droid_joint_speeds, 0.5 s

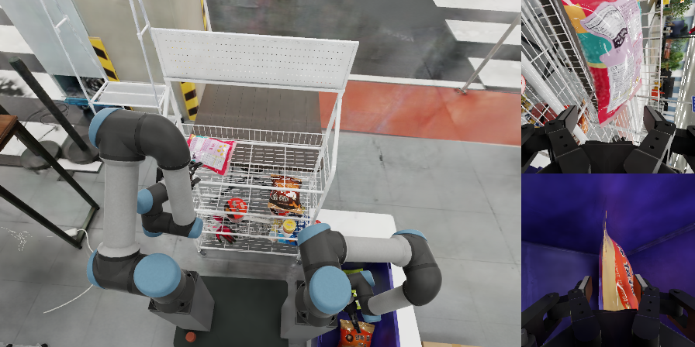R joints -260 19 82 -39 137 174, 10 -568 348, -66 -44 -61, -72 13 69, 49. L joints -186 -47 150 -257 -113 -79, 451 240 985, 78 -48 -40, 34 -21 91, 75. Camera -196 -40 1943, 57 2 -82, 8 -100 3

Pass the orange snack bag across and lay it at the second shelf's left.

[0.00, 0.00, 0.00, 0.00, 0.00, 0.00, 0.47, 0.00, 0.00, 0.00, 0.00, 0.00, 0.00, 0.12]
